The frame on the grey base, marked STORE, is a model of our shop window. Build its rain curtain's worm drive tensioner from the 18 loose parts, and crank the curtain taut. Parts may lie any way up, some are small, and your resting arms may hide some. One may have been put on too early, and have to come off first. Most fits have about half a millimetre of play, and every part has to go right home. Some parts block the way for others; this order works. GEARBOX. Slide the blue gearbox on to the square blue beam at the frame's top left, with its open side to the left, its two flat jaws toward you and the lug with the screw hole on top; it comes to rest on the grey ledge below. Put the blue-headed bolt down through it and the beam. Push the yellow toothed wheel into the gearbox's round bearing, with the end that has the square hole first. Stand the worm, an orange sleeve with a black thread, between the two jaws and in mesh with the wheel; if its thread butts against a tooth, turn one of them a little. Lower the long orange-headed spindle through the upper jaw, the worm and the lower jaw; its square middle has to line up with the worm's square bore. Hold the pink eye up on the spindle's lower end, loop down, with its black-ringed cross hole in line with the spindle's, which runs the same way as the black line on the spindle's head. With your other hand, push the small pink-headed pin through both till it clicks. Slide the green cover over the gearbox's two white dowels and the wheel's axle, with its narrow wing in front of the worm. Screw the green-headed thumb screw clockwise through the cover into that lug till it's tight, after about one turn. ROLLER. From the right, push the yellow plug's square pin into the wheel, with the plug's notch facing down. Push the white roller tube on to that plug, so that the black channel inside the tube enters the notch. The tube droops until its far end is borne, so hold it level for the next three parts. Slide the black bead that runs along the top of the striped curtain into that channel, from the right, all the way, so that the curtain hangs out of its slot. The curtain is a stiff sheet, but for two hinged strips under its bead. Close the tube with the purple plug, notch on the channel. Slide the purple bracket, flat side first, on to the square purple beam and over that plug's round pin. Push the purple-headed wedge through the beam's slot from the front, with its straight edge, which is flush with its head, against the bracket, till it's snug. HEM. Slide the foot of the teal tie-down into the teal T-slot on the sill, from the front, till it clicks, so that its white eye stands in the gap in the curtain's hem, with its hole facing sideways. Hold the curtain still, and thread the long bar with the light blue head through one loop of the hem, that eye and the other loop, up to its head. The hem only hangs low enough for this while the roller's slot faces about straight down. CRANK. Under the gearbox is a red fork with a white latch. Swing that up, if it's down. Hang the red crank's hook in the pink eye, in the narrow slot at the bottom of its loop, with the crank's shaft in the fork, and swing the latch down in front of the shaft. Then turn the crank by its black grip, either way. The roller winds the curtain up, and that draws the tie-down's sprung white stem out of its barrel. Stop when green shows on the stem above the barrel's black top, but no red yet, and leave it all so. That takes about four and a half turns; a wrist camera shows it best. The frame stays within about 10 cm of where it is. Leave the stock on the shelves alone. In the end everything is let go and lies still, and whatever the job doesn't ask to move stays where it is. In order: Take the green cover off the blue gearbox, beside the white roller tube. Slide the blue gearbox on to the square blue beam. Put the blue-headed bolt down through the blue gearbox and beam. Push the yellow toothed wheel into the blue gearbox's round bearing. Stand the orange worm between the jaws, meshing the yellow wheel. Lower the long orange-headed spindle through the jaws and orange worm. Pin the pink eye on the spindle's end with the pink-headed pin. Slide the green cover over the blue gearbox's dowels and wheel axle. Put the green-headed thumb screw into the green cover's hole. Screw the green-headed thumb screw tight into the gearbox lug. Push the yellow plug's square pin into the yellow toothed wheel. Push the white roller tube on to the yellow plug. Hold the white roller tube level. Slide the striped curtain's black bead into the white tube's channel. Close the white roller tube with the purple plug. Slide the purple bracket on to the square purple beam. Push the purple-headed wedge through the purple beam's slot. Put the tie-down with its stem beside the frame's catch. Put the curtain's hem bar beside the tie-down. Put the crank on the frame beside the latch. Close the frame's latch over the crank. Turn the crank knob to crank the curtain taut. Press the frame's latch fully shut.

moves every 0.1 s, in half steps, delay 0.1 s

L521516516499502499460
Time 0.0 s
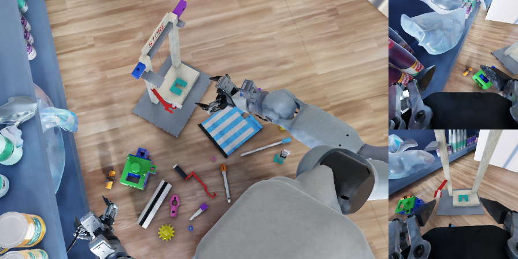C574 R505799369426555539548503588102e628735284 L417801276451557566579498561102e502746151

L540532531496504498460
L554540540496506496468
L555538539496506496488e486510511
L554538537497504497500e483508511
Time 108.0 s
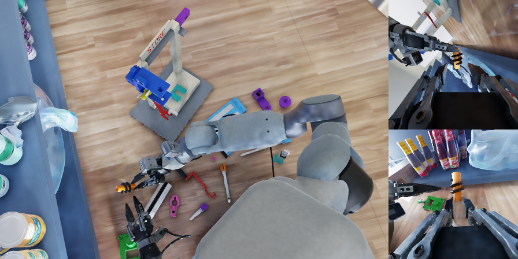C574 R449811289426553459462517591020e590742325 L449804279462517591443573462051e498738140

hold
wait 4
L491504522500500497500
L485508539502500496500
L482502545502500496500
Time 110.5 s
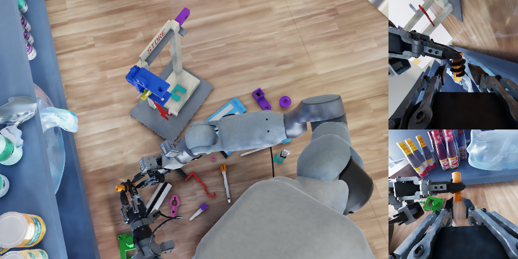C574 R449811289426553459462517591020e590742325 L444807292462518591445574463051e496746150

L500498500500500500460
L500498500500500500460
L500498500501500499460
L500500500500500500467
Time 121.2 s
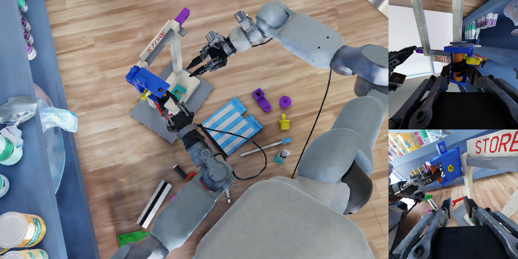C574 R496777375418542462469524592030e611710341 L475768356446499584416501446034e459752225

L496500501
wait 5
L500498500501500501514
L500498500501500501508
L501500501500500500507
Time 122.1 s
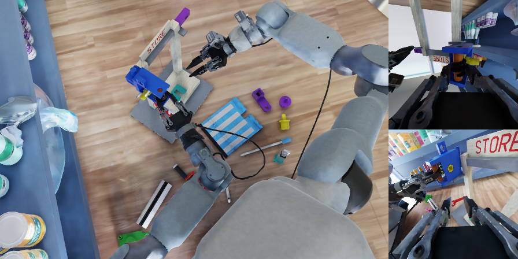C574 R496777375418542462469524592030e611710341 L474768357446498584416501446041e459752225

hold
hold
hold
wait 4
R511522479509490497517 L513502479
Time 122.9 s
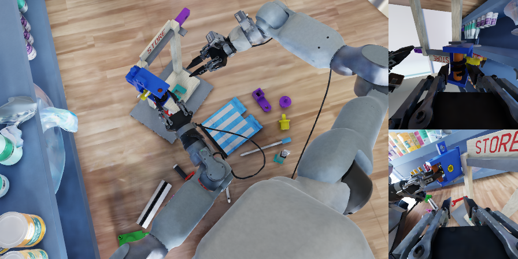C574 R496777375418542462469524592030e611710341 L474768357446498584416501446042e459752224

R521542458517476495517 L525502457
R526552446519470494513 L539506445
R524548447517472495500 L539506445
R514530465511482498500 L525504465
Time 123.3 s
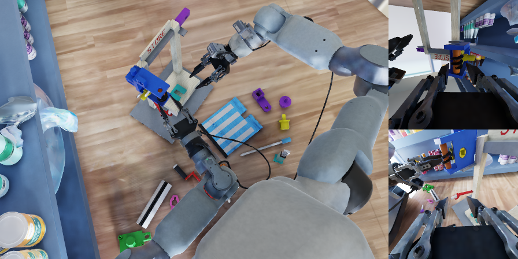C574 R501786367427551454454513588047e610711341 L479768348446498584416501446042e460753221

R515530464510482496500 L517510484506506486500
R523542454516476493500 L513514493513508476500
R518534458511480495500 L509516492509506480500
R517532459511482498500 L502514493509506480500
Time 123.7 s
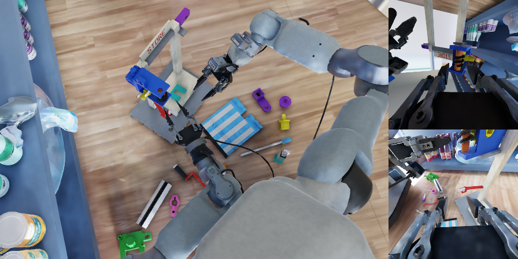C574 R504792360435557450443507582047e610710341 L483770346449499586415513450042e460754217

R523542454516476496500 L499514493514506474500
R520536457511480495500 L499512493511504479500e505508473
R517534457511482495500 L496510493509506480500e504506469
R523542451514476495500 L490510493512508475500
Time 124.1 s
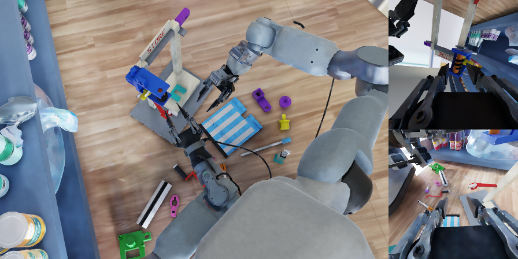C574 R508800353444564448432500574047e611710341 L483772345454499589416531456042e459755213

R521534455510480496500 L488508493511504479500
R518534458511482495500e503494503 L486504494511504479500
R524542453516476493500 L483506491514508474500
R520532457510480496500 L480504491509506480500e509508451
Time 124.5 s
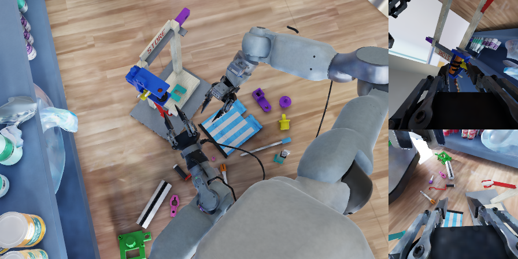C574 R513808345455572447421497562047e611710341 L481775344458500591421549463042e458755207

R515532458511480498500 L476498492509506480500e516510444
R523544454517476495500 L471502486511506471500
R518532455510482496500 L469502488509502480500
R516530455510480496500 L472494491509504480500e511504454
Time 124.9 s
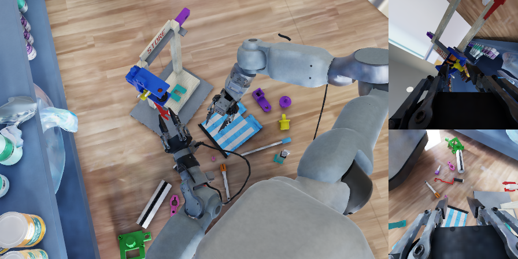C574 R517815337464578448414494550047e611710341 L476775343461500592428562470042e458755198

R523542454517474495500 L469492488512508472500e520506437
R513530458510482496500 L465500483508502479500
R514530457510482496500 L465494483508502479500
R521542461517474495500 L465486483512506469500e507496449
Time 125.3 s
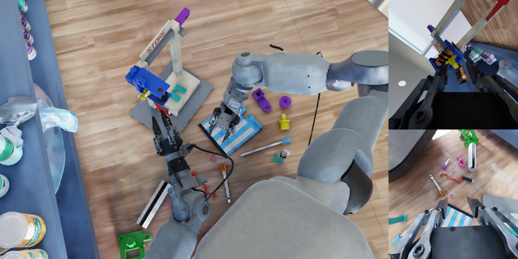C574 R521821332474584453407492537047e611712340 L472775341466500594439576478042e459755189

R522548444519468494500 L451482474512506466500e515494434
R519546447519470494500 L450482470511506465500
R516544452519470494500 L450474467512506466500
R516544455517470492500 L453468467512504466500e519490438
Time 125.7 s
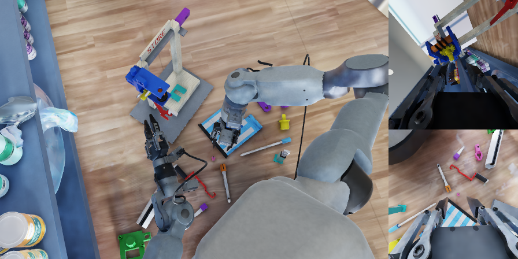C574 R525831324488592462401493514047e609715339 L463771336471500596459590487042e459753179

R511538462516472493500 L463468463511504468500e533494436
R507530472514476495500 L466470461509502469500
R505524482513480496500 L471474469506502478500
R502518484509484497500 L484474477505502485500
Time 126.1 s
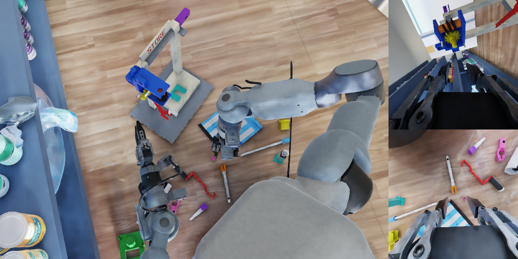C574 R527838318498596471400496496047e606719339 L457766330474500597479598494042e462751169

R502512490506488497500 L489478480505502487500e518494472
R500510494506492497500 L494482481505502490500e522498474
R500508494506494497500 L491486484505498490500
R500508494504492499500 L493488487503500492500
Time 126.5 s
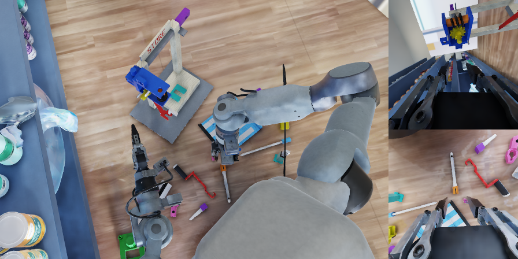C574 R528840317501597475401499490047e604722338 L456763327475500597487599497042e463749165

R500508494504492499500 L495488486502502493500
R500508497504494499500 L492488486502500493500
R500508494504494499500 L493486487502500493500
R500504497 L497492491
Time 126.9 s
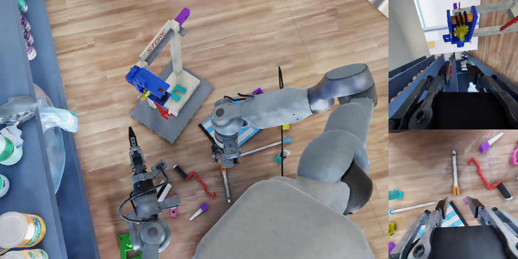C574 R528842317503598478401500485047e603723338 L455761325476500597492600498042e463748162

L499496496
hold
hold
R497524494500500494488
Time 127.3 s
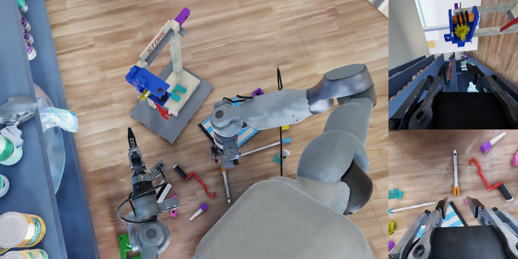C574 R528842317503598479401500484047e601724338 L455761324476500597492600498042e463748162

R499542490500500489488
R500544489500502489491
R504536496502502493500
R504530499
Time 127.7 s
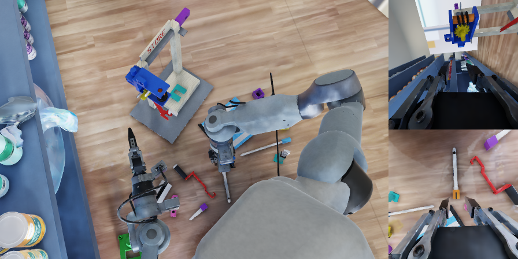C574 R527849314509597479401506485036e597729336 L455761324476500597493600498042e463748162

R506526497
R506518497
R506514495
R503514494
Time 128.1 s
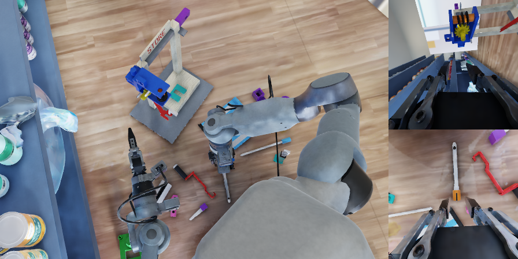C574 R528853314509597479401506485036e595731335 L455761324476500597492600498042e463748161

R504518493
R506518495
R506518495
R504512496
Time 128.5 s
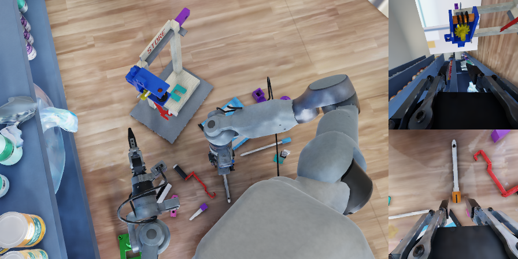C574 R528856314509597479401506485036e595732335 L455761324476500597492600498042e463748161

R503506497
R501504499
R501502499
hold
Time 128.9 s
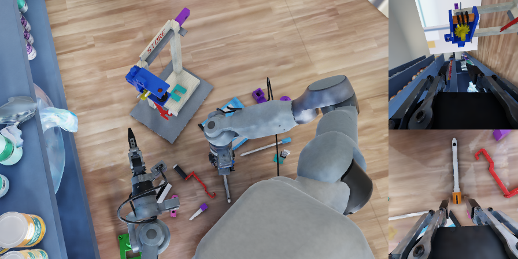C574 R528856313509597479401506485036e594732334 L455761324476500597492600498042e463748161

R501500499500500500464
R501500499500500500464
R500500500500500500475
R500500500500500500481
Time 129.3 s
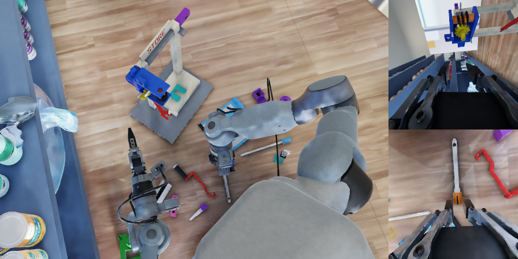C574 R528856313509597479401506485020e595732334 L455761324476500597492600498042e463749163

R500500500500500500481
R500500500500500500481
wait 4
R500490500 L498504530503496506500
R500478500 L495508559502494511500
R500474500 L499512566500496511500
R496472504 L502520564500498511500
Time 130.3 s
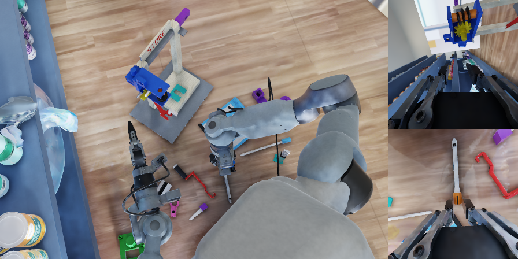C574 R529854313510597479401507485020e596731335 L454761332473497596486599499042e465752170

R496470504 L508526567504502513500
R496474504 L511528561504504513500
R496468493505490511490 L517526539508514506500e504510537
R496460484509480522490 L529518525513524499500e495504521
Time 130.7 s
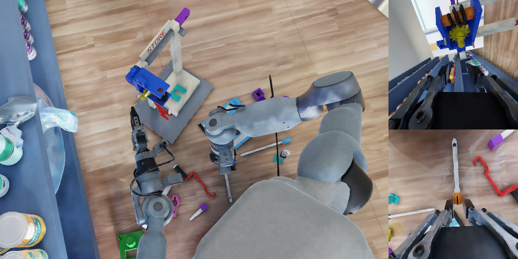C574 R528848314507598481402504483020e599727336 L457764343479490597479598505042e465756180

R499446476511476526490 L522512506513526496500
R495438477511474526490 L521498499513526493500
R488430487509476524490 L522492491513526491500
R483426491508476523490 L524486488513526491500
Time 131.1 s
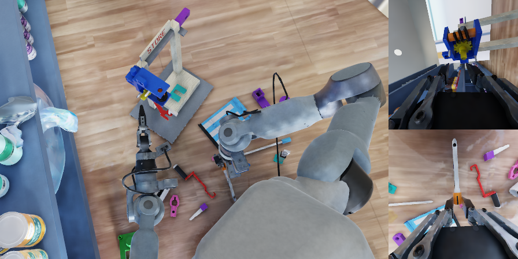C574 R527837312492599490407489466020e608718338 L463764343497480598487597519042e463755181

R487448495505484517490 L514492492509516495500
R487448498505486514490 L514488492507514496500
R484438504507484516490 L524480488509518492500
R483438505507484516490 L520480486509516492500
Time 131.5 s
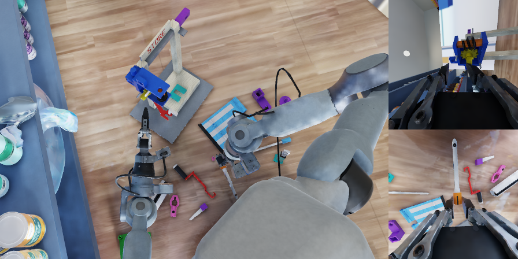C574 R525826312482598493413480454020e614709339 L467760340508473596495596527042e460754181

R478436509508484517490 L510492493504508496500
R476432512506484519490 L504500499
R475430515506484519490
R474430516508484517490
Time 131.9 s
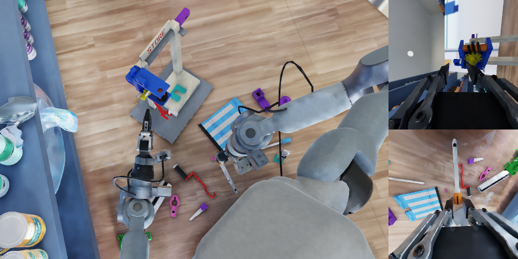C574 R520813314470595495422473443020e618699340 L468759339511471595497596529042e459754181

R474430516508484517490
R473428518508484517490
R474428522508484517490
R471428522508484517490
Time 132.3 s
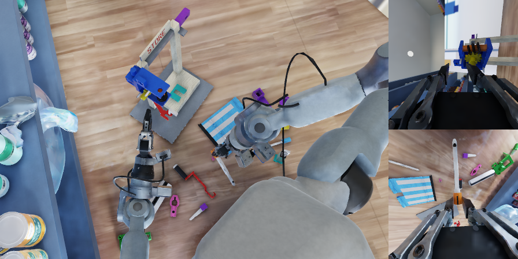C574 R516800317460592495433467434020e622688340 L468759339511471595497596529042e459753181

R472428523509484516490
R471428522508484517490
R472428523508484517490
R472432526509484516490
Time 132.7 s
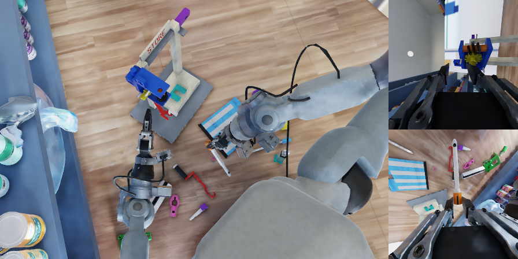C574 R511786321450587494445464425020e626677338 L468759339511471595497596529042e459753181

R472432526508484517490
R471430527508484517490
R474432530509484516490
R469430529508484517490
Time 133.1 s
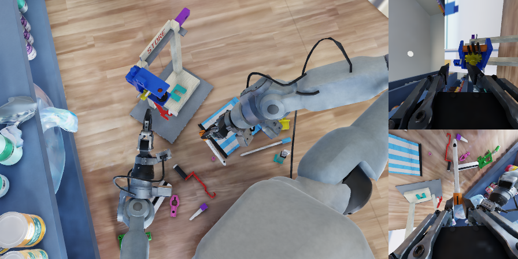C574 R505773325441581492459462417020e628669336 L468759339511471595497596529042e459753181

R471432530508484517490
R471434533509486516490
R471434533509484516490
R469432534509484519490e502472493
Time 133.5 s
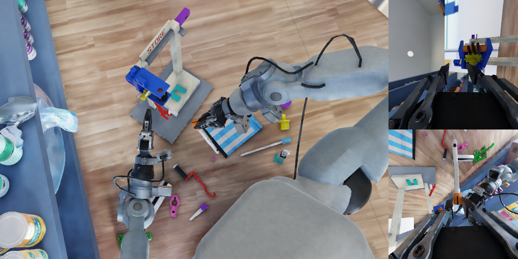C574 R500759329434574487474462411020e630663333 L468759339511471595497596529042e459753181

R472436537509486519490e500476494
R473442533509484516490
R469440534508482517490
R469444534508484517490
